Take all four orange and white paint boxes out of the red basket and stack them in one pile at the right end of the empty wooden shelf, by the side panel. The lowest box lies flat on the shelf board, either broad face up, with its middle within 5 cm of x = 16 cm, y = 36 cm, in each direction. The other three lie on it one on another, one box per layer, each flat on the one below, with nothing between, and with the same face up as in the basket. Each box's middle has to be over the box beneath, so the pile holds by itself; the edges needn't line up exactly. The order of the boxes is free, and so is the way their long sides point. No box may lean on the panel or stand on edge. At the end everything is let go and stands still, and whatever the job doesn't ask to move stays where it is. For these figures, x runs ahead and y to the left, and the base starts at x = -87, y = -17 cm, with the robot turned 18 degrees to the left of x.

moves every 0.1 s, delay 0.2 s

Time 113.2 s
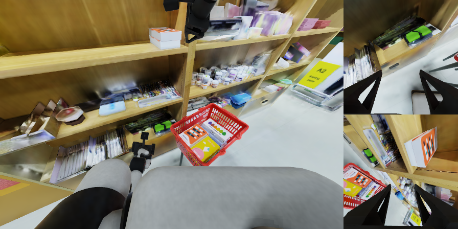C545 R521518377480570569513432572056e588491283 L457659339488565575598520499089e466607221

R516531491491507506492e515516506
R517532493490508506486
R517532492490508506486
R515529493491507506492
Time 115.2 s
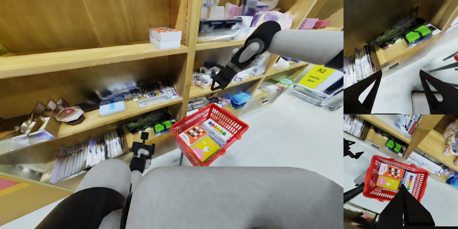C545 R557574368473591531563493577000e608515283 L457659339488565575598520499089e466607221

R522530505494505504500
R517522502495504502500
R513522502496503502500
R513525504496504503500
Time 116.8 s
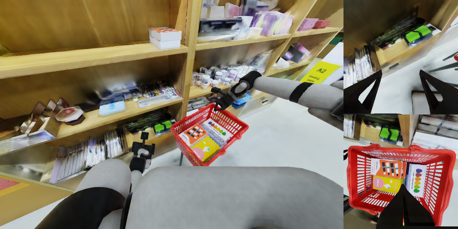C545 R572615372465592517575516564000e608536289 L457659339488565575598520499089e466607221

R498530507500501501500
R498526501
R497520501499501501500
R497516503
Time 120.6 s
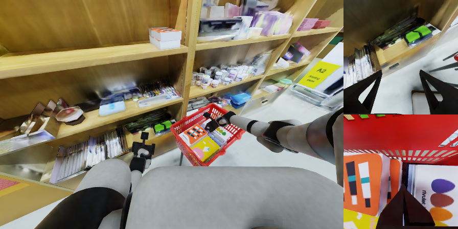C545 R571669376462589526576515563000e591569296 L457659339488565575598520499089e466607221

R482501488494496508500
R478499484493494510500
R472499483493493510500
R475500485495494508500
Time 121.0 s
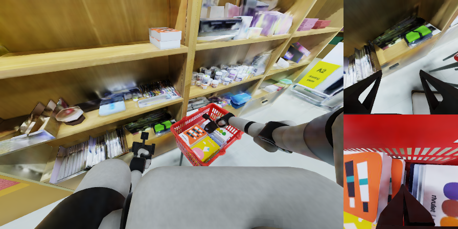C545 R568671373456587521574522564000e589570296 L457659339488565575598520499089e466607221

R479501488496496506500
R482501491497497505500
R481500491497498504500
R491500498497498504500e495504501
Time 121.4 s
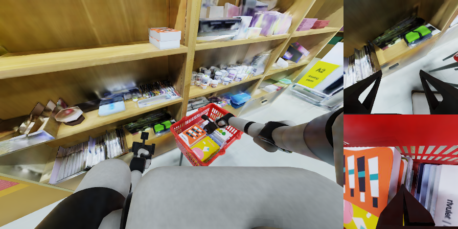C545 R564671370450585515569529566000e589570297 L457659339488565575598520499089e466607221

R500499505498498504500e487502507
R498487504498498503500
R499473503
R491473499
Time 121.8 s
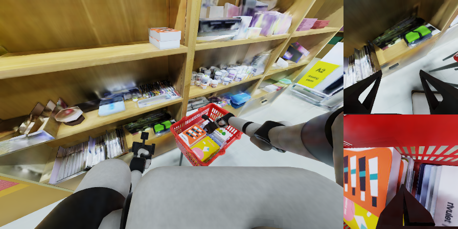C545 R564671370447584512567533566000e588570297 L457659339488565575598520499089e466607221

R485481497
R485493492
R487498487
R488497488
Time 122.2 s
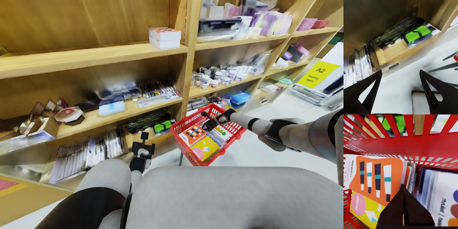C545 R561663371447584513567532567000e593567296 L457659339488565575598520499089e466607221

R486495489
R485490489497499501500
R483485490497499500500
R482477491497499500500
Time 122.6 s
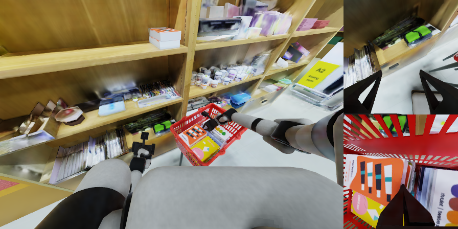C545 R562661370450585515569530566000e596565294 L457659339488565575598520499089e466607221

R482473491498499500500
R482468490501493498500
R482465489504487495500
R480464488505484495500
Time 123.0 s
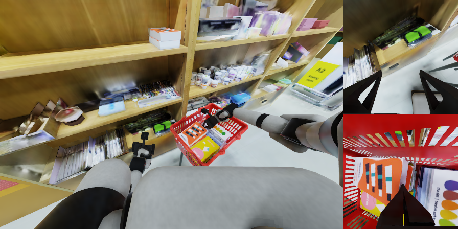C545 R560652369454587515571526566000e600560293 L457659339488565575598520499089e466607221

R479465487505483495500
R478468484505483494500
R477469483505483494500e506481497
R474470481504482493500e504483498
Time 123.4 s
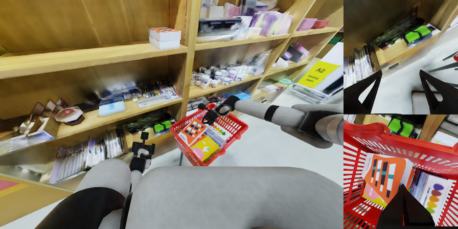C545 R556638367460590515558512580000e604550291 L457659339488565575598520499089e466607221

R472471479503482493500
R468472476503482494500
R466475475503482494500
R466480474503483493500
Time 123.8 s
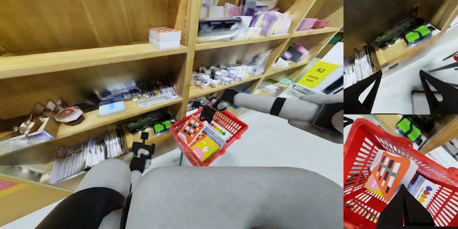C545 R549627362468594514539499592000e606543291 L457659339488565575598520499089e466607221

R465483473502483493500
R473489479500488496500
R473493478500487496500
R473495475501485494500
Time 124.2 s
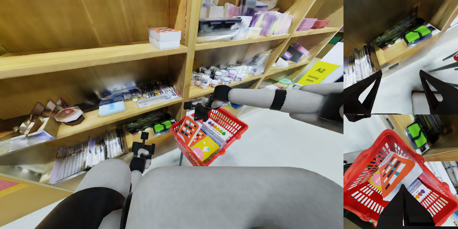C545 R538618355475596514519491598000e603536293 L457659339488565575598520499089e466607221

R477496478500488496500
R477498479500488497500
R481500481501486495500
R485501483499489496500
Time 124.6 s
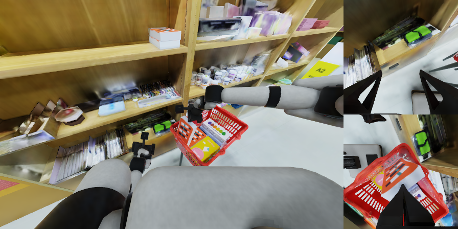C545 R528616350478597513502487599000e600533295 L457659339488565575598520499089e466607221

R485501483499488497500
R487502485501485496500
R491502487500489497500
R495494490501487497500
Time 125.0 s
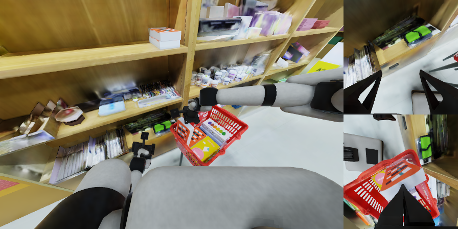C545 R523615346482598512485485598000e596530297 L457659339488565575598520499089e466607221

R501486494503483496500
R502484496503481495500
R500484500504481495500
R500491500506465495525
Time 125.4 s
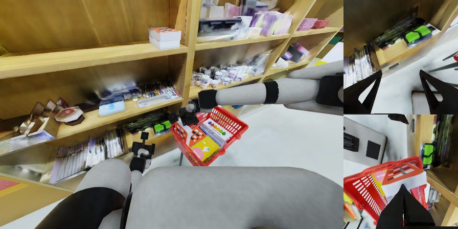C545 R521614342484598510464485592000e595525297 L457659339488565575598520499089e466607221

R502497499507450494525
R508499502508446493540
R507498504509447493529
R504498502509446493535e494500505
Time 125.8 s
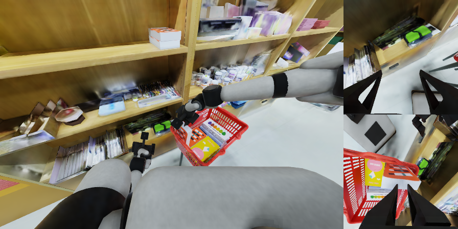C545 R520611341485598510418482555028e594519295 L457659339488565575598520499089e466607221

R499498501508445494522e490503509
R497498501508445496511
R498501499507445495500
R498500498503468497500
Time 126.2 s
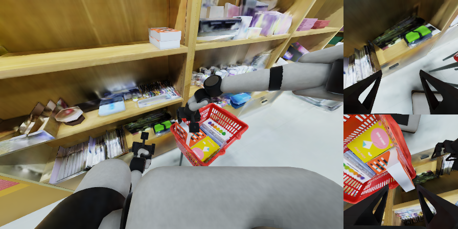C545 R522610343487599511403490477067e592518297 L457659339488565575598520499089e466607221

R496499498500492500500
R498499498
R499499498
R499499498
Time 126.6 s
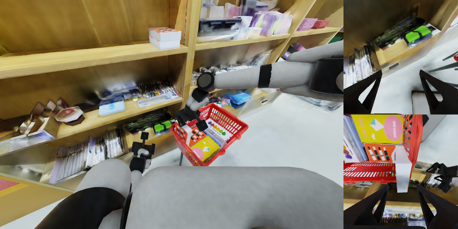C545 R522610343488599511419496441068e588520300 L457659339488565575598520499089e466607221

R499499498
R499499498
hold
hold
hold
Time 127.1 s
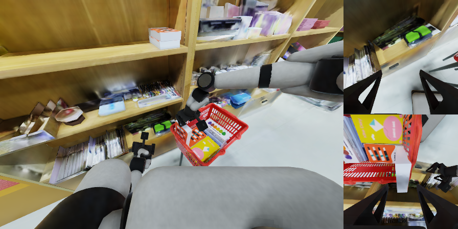C545 R522610343487599511419496442068e588520300 L457659339488565575598520499089e466607221

hold
R497509500500501498500
R496517501500503497500
R496521501499503496500
R497516500499502497500
R499512502
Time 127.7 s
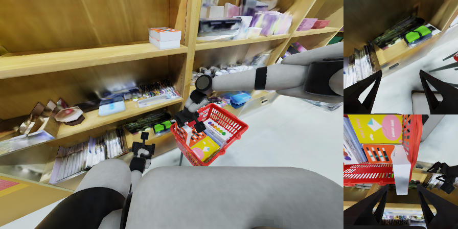C545 R521614343489599511417497444068e587521301 L457659339488565575598520499089e466607221

R501510501
R503510501
R503509502
R501506502
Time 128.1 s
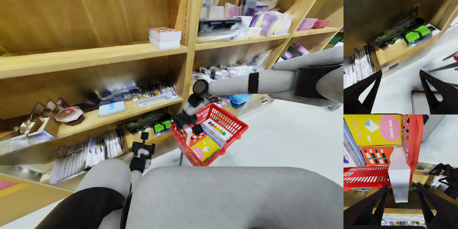C545 R520618343490599510416497445068e585524302 L457659339488565575598520499089e466607221

R501506502
R502507502
R502507501
R502504501500499499494
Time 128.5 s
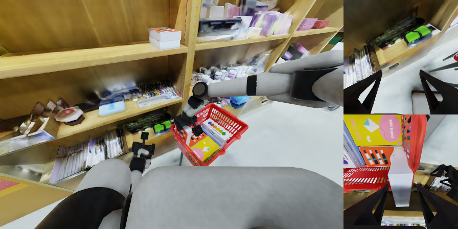C545 R520621343491599510416497446068e585526303 L457659339488565575598520499089e466607221

R501501501501499499494
R501500502501500499488
R501500501501500499488
R501500501501500499488
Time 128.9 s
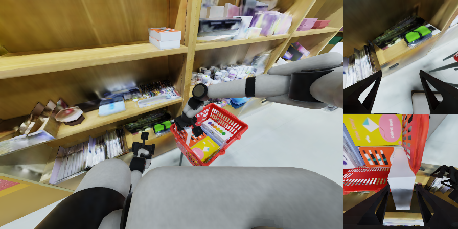C545 R521623343491599510416497445060e585527303 L457659339488565575598520499089e466607221

R502500501501499499488
R502500501500499499488
R501500500500499499488
R501500500500500500488
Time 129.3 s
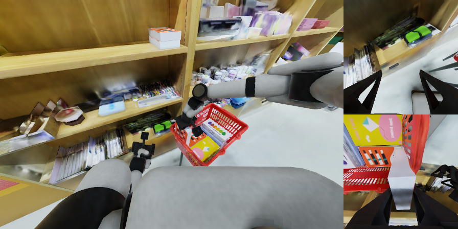C545 R521623344491599510416498446039e585527303 L457659339488565575598520499089e466607221

R501500501500500500488
R501500500500499499488
R500500500500499499488
R501500500500500500494
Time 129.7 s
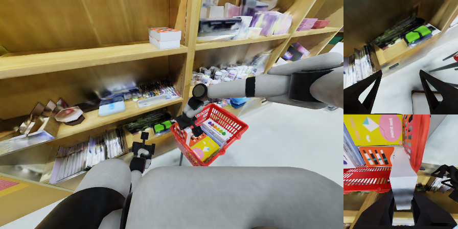C545 R521623344490599510416498446031e585527303 L457659339488565575598520499089e466607221

R501500500500500500494
R501500500500499499494
R501500500500499499504
R500499500
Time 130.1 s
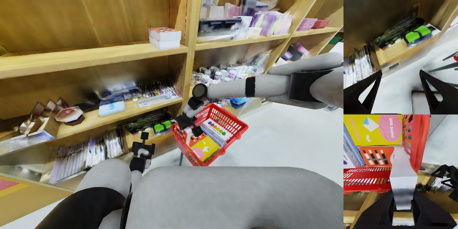C545 R521623344491599510416498446031e585527303 L457659339488565575598520499089e466607221

hold
R502488501
R503477502
R506458504
R507443510502500501500
R513437518503501502500
R519441520503502503500
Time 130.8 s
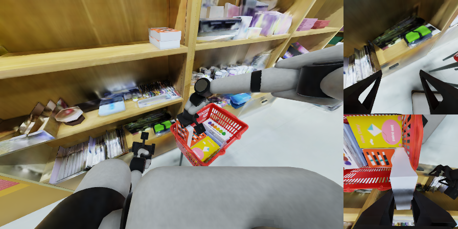C545 R522614343491599508416496446031e586522301 L457659339488565575598520499089e466607221

R520444515502504506500
R519442512502506508500
R515442508502509511500
R511443503502510514500
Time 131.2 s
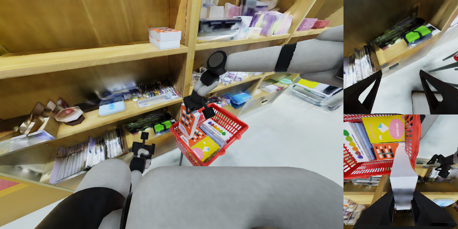C545 R529592349484598511414492450031e591511294 L457659339488565575598520499089e466607221

R509451500502510516500
R509456502503511516500
R508461502503512516500
R507462501503512516500
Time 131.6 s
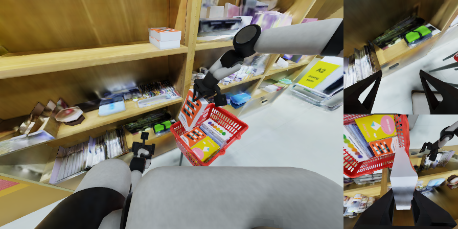C545 R533575349470594514411477460030e598504285 L457659339488565575598520499089e466607221

R505463501503511516500e518496473
R505464501503511516500e517497474
R504466501502512517500
R504469500502512517500
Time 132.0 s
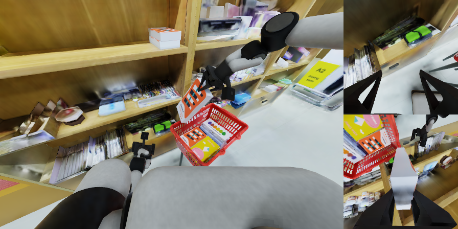C545 R536561349451584524413456476030e606501272 L457659339488565575598520499089e466607221

R503467500502511516500
R501464499503511516500
R500461501503511516500
R499460500503511517500
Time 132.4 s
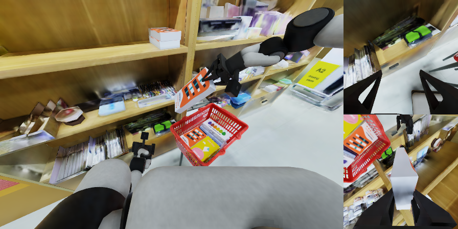C545 R538550349438571535423438489030e610500263 L457659339488565575598520499089e466607221

R498459502503511517500
R498458501503511516500
R497456502503511516500
R496455501503511516500
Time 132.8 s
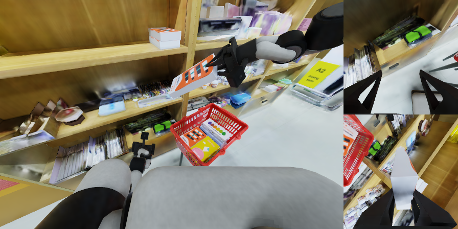C545 R538537350431555547438422499030e612499254 L457659339488565575598520499089e466607221

R494453502504511516500
R493453502504510516500
R492452502504510517500
R492452502503511516500
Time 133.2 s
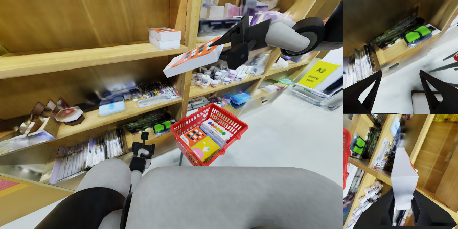C545 R536522351430538560457410507030e612497247 L457659339488565575598520499089e466607221

R490449501504511516500
R489448501505510516500
R489455501505508513500
R489464500504506510500
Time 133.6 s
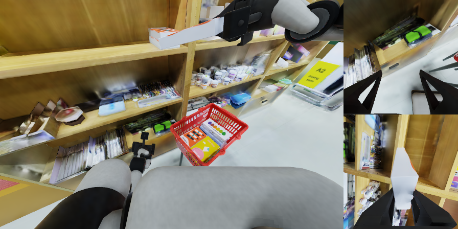C545 R534506353434521573481402510030e611496244 L457659339488565575598520499089e466607221

R491478498503502506500
R494486497503500502500
R496491497
R497491497
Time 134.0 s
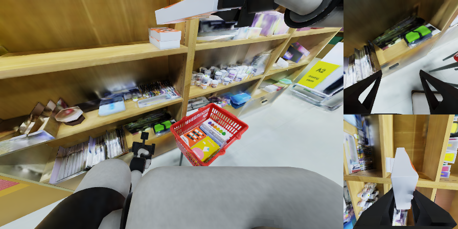C545 R532497354438512578493401509030e610495244 L457659339488565575598520499089e466607221

R496491497
R497491497
R497491497
R497491498
R497491497
R497491497
R497491498
R497491498
R497491497
R498491498
R497491498
R497491498
R498491498
R498491498
R498491498
R497491498
R497491497
R498491498
R498491498
R497491497
R497491497
R491491509503501501500
R484492521503504501500
R479493530503505501500
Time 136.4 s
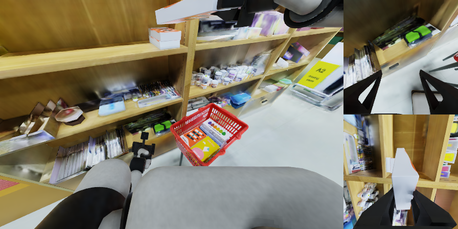C545 R531497354439512579493401509030e610494246 L457659339488565575598520499089e466607221

R479494531503505501500
R480493532504505502500
R485492518504502501500
R485492518504502501500
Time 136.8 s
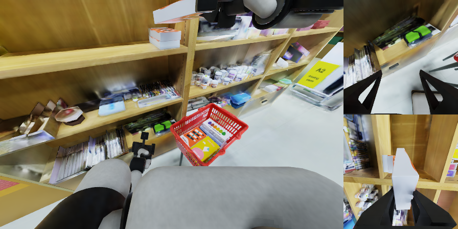C545 R525498366446511583495401509030e607493259 L457659339488565575598520499089e466607221

R485490526504505501500
R482491534505506501500
R485493518504502500500
R484492517504502501500
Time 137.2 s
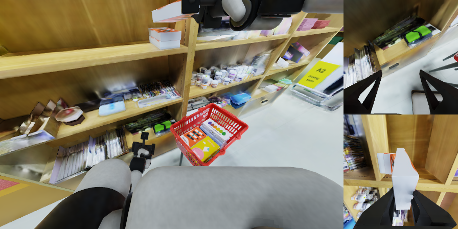C545 R520499376451509587497400508030e602494270 L457659339488565575598520499089e466607221

R483489525504505501500
R481490533505506501500
R484492517504502500500e487508522
R484492517503502501500e486509521
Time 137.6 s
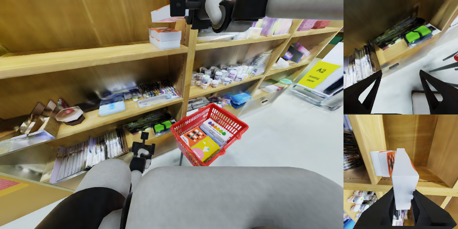C545 R516499385457508590498400508030e596495279 L457659339488565575598520499089e466607221

R485492525503505501500
R481494532503506500500
R484494517503502500500
R483493517503501500500
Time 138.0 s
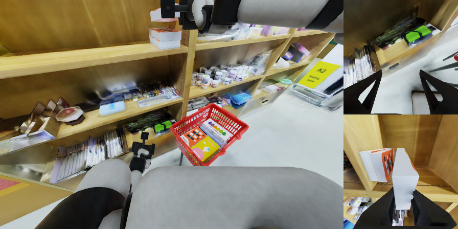C545 R511501397464506593499400506030e588499290 L457659339488565575598520499089e466607221

R483492525504503500500
R483494529503505501500
R484497516
R485497511
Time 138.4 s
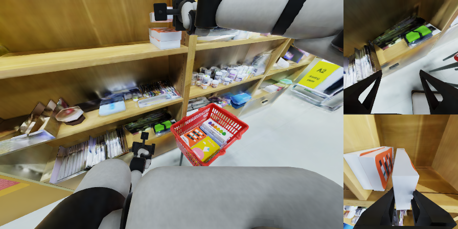C545 R506502407469506595499400505030e579503297 L457659339488565575598520499089e466607221

R489495513503500500500
R494496514503502500500
R492498510
R491497504
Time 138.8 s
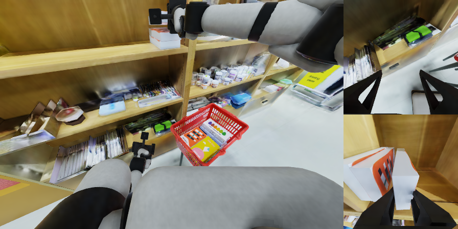C545 R502505413471506596499400506030e572506302 L457659339488565575598520499089e466607221

R493495501
R496495501503499500500
R497497502
R498498501
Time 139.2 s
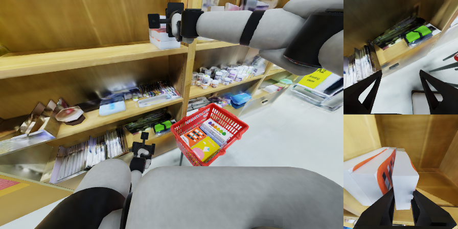C545 R501508415472506596499400506030e569508303 L457659339488565575598520499089e466607221

R498500500
R498500500
R498499499
R497497499
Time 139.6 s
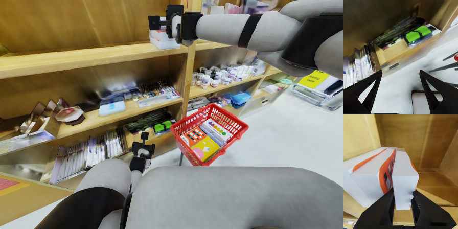C545 R501509416472505596500400505030e569509304 L457659339488565575598520499089e466607221

R498496499
R498496499
R498497499
R497497499
R497497499
R497496499
R497496499
R497496499
R498497499
R498497499
R498497500
R498497499
R498497499
R498497500
R498497499
R498497499
R498497499
R498497500
R498497500
R498497499
R498497499
R498497499
R499497500
R498494501496500498516
R497491501491500497516
R496485502487499496526
